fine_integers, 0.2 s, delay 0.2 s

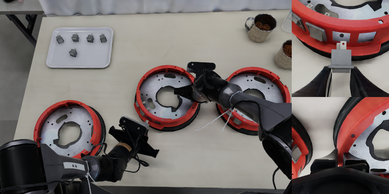R 338 -104 63, 27 -2 -96, 5 100 0, 8. L 208 78 56, 64 -27 -72, -42 -91 -3, 23. Camera 0 1 853, 38 8 -92, 6 -100 -7
33788,-10392,6268,723,28692,-127,812,20792,7824,5555,27222,-6154,11144,2338

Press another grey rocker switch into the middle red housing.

33028,-10532,5275,650,28942,-292,0,21359,7612,5187,27221,-6154,11203,1674
